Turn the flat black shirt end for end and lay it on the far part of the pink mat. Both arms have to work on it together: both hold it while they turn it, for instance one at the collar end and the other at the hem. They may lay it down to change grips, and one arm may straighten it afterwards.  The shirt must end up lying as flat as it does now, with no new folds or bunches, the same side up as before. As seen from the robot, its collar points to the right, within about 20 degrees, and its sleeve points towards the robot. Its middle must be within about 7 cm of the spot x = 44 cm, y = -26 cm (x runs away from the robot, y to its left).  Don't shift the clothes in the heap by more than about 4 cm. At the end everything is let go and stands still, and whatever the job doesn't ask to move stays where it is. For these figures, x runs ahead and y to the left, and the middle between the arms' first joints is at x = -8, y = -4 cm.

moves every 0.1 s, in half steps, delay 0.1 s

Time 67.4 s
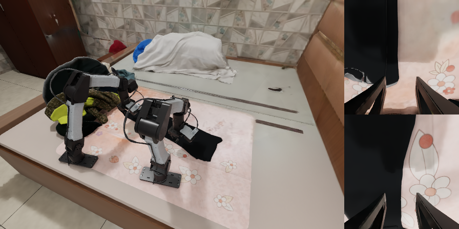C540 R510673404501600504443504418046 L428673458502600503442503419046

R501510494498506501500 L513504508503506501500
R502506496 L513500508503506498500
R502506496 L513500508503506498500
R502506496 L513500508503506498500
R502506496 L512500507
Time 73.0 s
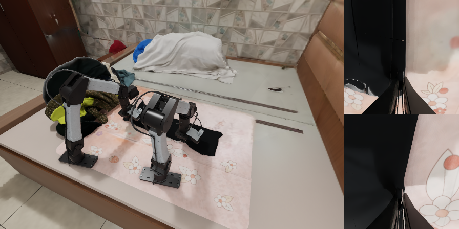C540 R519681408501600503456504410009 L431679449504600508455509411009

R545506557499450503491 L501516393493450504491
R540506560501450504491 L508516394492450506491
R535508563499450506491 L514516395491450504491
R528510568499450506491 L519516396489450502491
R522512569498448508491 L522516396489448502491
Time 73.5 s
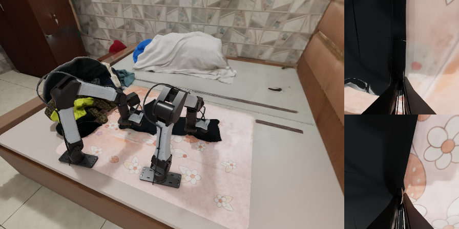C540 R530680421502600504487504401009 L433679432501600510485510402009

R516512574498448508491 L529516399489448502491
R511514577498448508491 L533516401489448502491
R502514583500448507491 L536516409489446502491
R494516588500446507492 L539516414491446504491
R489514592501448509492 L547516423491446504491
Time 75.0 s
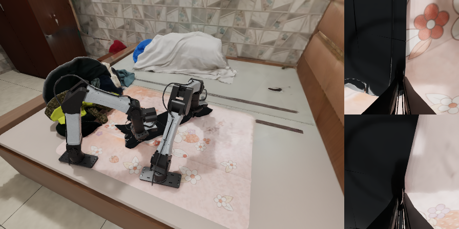C540 R537679461500600503557503418009 L457678405498600508555508417009

R473528518495484511491 L520520472492484506492
R474528515495486511491 L518522473492486506492
R474528515495486511492 L517522474492488506492
R473528513495486511491 L516522473492488506492
R473530511493488512491 L514522474492488506491
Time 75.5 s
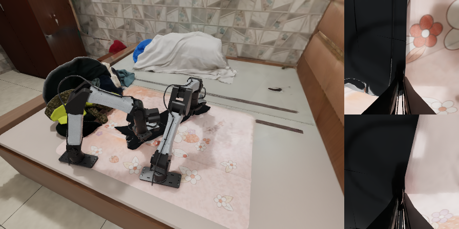C540 R536679466500600504562503422009 L461678404497600507561507421009

R474530505493490512491 L509522474492490506491
R477530501495494511491 L506522477492494506491
R476530497495494511491 L503522476492496506491
R478530496495494511491 L503522476492496506491
R478530496495496511491 L503522476492496506491
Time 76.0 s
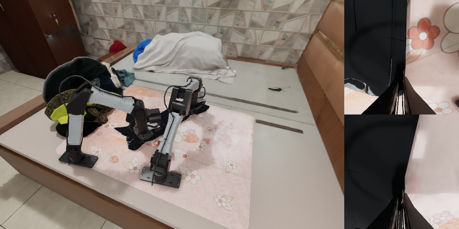C540 R536679467500600504564503424009 L462679404497600507563507423009

R478528496495496511491 L501518480493496504491
R479528494494498509491 L499512484495498503491
R486526493493500507492 L499506488
R490518492494500506491 L500502493
R494510494 L502502496
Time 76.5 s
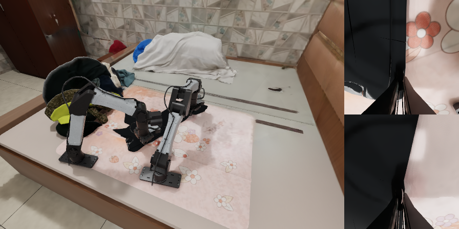C540 R534682467497600502566504425009 L462681401495600505565507425009

R495502496
R497502495
R498502497
L503498501
L503498501
L503498501
L502498503
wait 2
R498498501500502500515 L501496502500502500516
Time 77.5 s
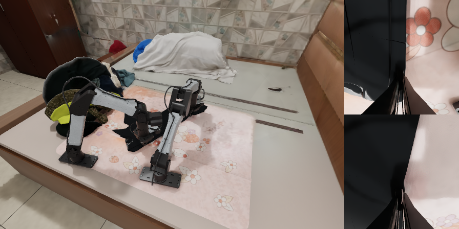C540 R533682467496600501566504425009 L462681401494600503565506425009

R498496501500502500515 L499494503500502500516
R500486500500500500518 L501484504502500499517
R504476499499496496507 L496476515504494499506
R507458496500492493519 L492460524507492500519
R508444494503492491516 L491446530507490500517
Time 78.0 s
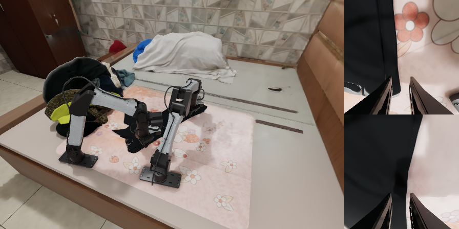C540 R531682466491600500562506422033 L462680398494600500561504421033

R498436475505490489508 L483440547508500497508
R488426457507490488500 L476438562507508493500
R489422459509490489500 L476446562507508493500
R484420458513490487500 L473452571507514493500
R477432448511492488500 L468458574507520493500
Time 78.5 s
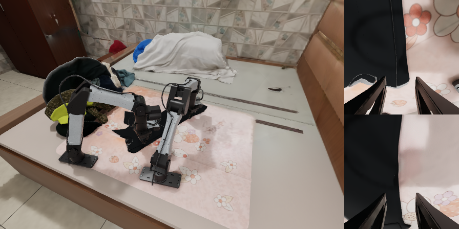C540 R528677458490599497562504422045 L459673402493600499554503416045

R476446442507492488500 L462464573506522494500
R473450441508492487500 L459466575507524496500
R471456438508492487500 L454472576505528497500
R473458441507492488500 L456478570506526498500
R471460442508492487500 L454482572506528498500
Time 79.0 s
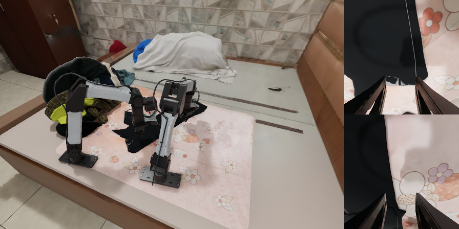C540 R519673445490599498562504421045 L455669413496600499537501407045

R469466439508492487500 L454482572504530499500
R470468441507492488500 L454484569504528499500
R470470443508492487500 L455486573504528499500
R467474443509492489500 L459486575505530497500
R466478441507494488500 L463488575505528497500
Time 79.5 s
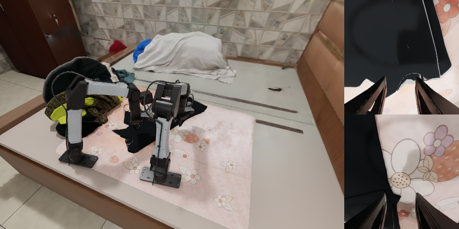C540 R510671432491600498562504421045 L449669424496600498515499401045

R463480445507494488500 L466492578504528499500
R461484445508494487500 L467498577503528501500
R461486445508494490500 L467506577502528503500
R459488446508494490500 L464514577501528504500
R456490448508496490500 L467514577501528504500
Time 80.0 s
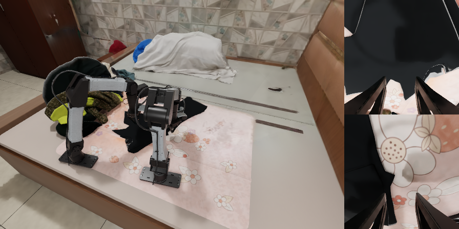C540 R499671420491600498562504422045 L446667436500600499495499400045

R452494446508496490500 L467512580501526504500
R450494450509498489500 L471514579499526506500
R450496454509498489500 L474516580499526506500
R447500456508498490500 L477518580501524504500
R472498473508500490500 L477514559501514504500
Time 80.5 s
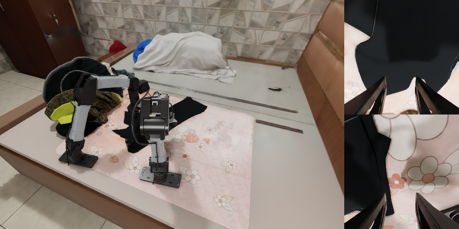C540 R484672407491600498563504423045 L444670450499600498471498404045

R471498478508502490500 L479514559501512504500
R461500481511500491500 L484514563501512504500
R453502476511498491500 L487518571501510504500
R469500482511500491500 L482518560499506506500
R477498491509502489500 L484516552
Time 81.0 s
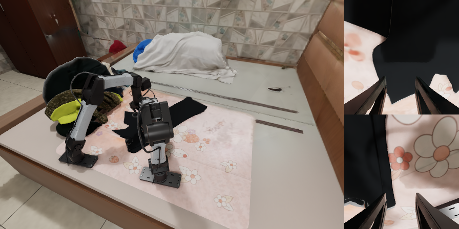C540 R473674401491600497564503423045 L446671460500600498457498410045

R482498498511500491500 L486512548
R485498503511500491500 L487512545501494504500
R491500504511498491500 L483514540501492504500
R496500505509498489500 L480514535501490504500
R499500506509496489500 L478512532499488506500
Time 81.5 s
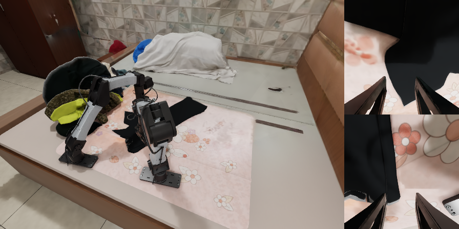C540 R464674398491600498561504421045 L449673467500600498451498413045

R502502506509496489500 L478510532500488507500
R501500509509494489500 L476512533502488506500
R503502508509494489500 L476514533502488506500
R504500509509494489500 L474512529500488507500
R509498511509492489500 L472512526500486507500
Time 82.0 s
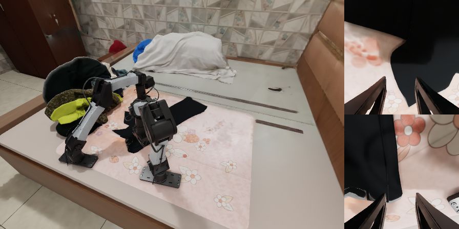C540 R461675397492600497560503420045 L451673469500600497450498414045

R513496513509492489500 L468512524500486507500
R514496514511492491500 L467510522500486507500
R514494514512492489500 L467510522502486506500
R514494514512490489500 L468512521502486506500
R514494514512490489500 L469512516500486507500
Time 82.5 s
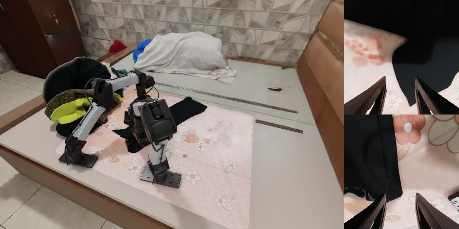C540 R460676396492600497560502420045 L451673470500600497450497413045

R514494514510492493500 L478512507500490507500
R509494511509492496500 L488512501499494506500
R506494508506494498500 L493510497
R503496505 L495506496
R501498502 L496504498
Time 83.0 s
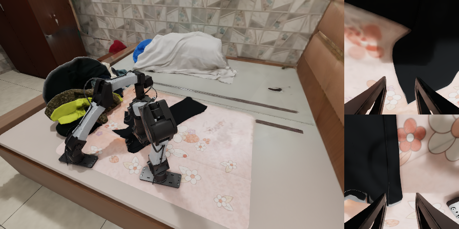C540 R462675398496600501563503422045 L448674472498600497455496411045

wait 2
L501496502
L501496502
L501496502
L502496503
L501496502
L504496502
L502496503
R501514504 L506510508503500498500
R502528511 L507524514505500497500
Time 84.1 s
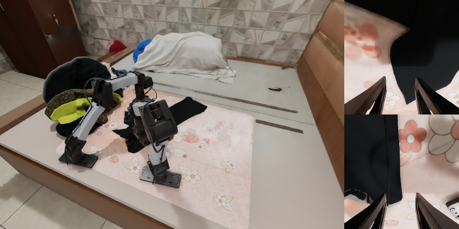C540 R462675399496600502564504423045 L447675472497600496455495411045

R505544504 L504542509
R510554493492500496500 L494552499
R510550486491500497500 L494544494
R509540489492500496500 L495532496
R508534490492500496500 L495528496
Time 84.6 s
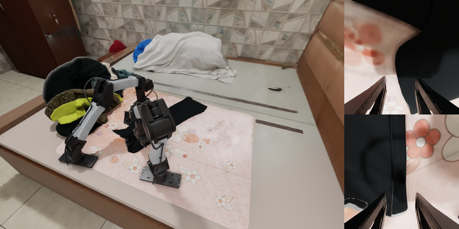C540 R462681401495600505563507423045 L448682474499600499455498410045

R508528490493500497500 L494526494
R507524488493500497500 L494522494
R507518488493500497460 L495516496498500501460
R506516491493500497460 L496512498498500501460
R508516490493500497478 L495510496499500503478
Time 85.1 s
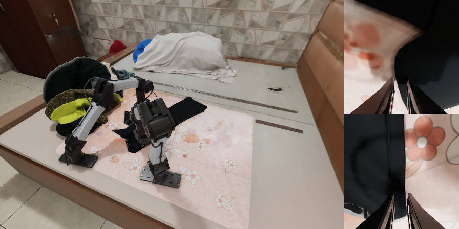C540 R462684401495600505563507423016 L448684474499600499455498410016

R508514490493500497491 L496508498498500501491
R508514490493500497491 L496508498498500501491
R508514490493500497491 L496508498498500501491
R506496491493502497491 L496490498
R506478491493502497491 L496474498
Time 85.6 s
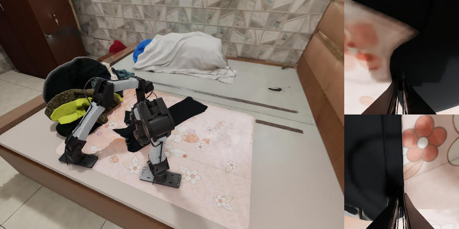C540 R462684401495600504564506423009 L448685473498600499455498410009

R502478496 L498474501
R499480503 L503476508
R497484507 L503480512506502498491
R498484508 L503480512506500498491
R498486508 L503482512506502498491
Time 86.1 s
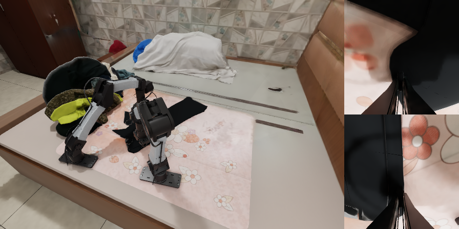C540 R463683399496600501565503424009 L448684472498600496456495411009

R497486507 L503480512506502498491
R499488506 L502484511
R499492506 L501488509
R499494503 L500492507
L499492506
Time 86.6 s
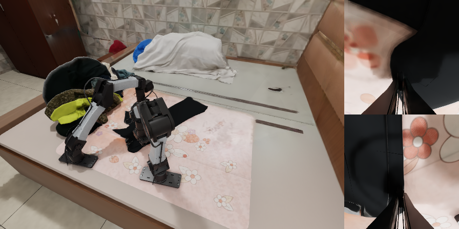C540 R462682400496600501565504424009 L448683472499600497455497411009

L498494504
L497496502
L497496502
L497496502
L497496502
L497498502
L497498502
L497498502
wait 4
R521502491500494500491 L498498489501492502491
R538502484500486500491 L499498477501484502491
R564504474501476497491 L499498460499474503491
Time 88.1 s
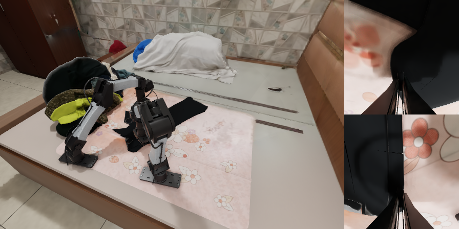C540 R463681400494600503564506424009 L448682473499600498455498411009

R586510467498468494491 L504492445498468501491
R577514471499470491491 L506490451497470499491
R582514475499468491491 L504492449497468499491
R589514479499466491491 L504498445497464499491
R585514480499466491491 L506500443496466501491
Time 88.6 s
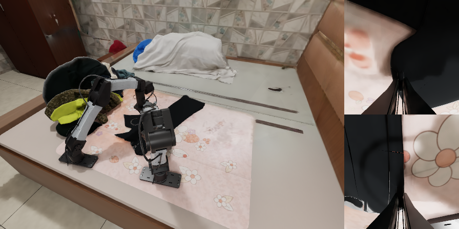C540 R475680396490599503575509434009 L449682466499600500470499405009

R589514482499462488491 L507498442496464501491
R593512488499460488491 L507500442494460502491
R583510491499464488491 L505500446494466502491
R585510494499462488491 L508502444494464502491
R591510499499460488491 L512502442494462502492
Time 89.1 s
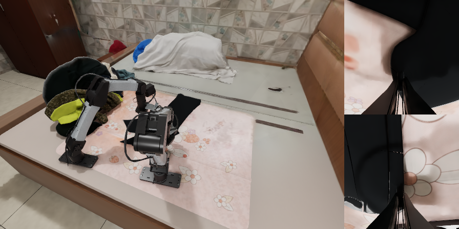C540 R490680394489599502586510449009 L452681458499600500488500401009

R589508503499462488491 L511502445494464502491
R594502514501458487491 L512500446496462501491
R599498523504456488491 L515500447496460501491
R604498527504454488491 L520500443496458501491
R606498533503452483491 L523500441491458501491
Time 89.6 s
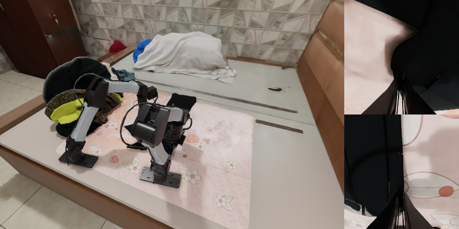C540 R505681394488599499593511465009 L456681450499600500509500400009

R609496541503450479491 L524502443487458499491
R603496542502452477491 L527502446486460497491
R600498546503452476491 L531500446482460495491
R601498548502454474491 L537500444481460493491
R596498547501456476491 L539500447481462493491
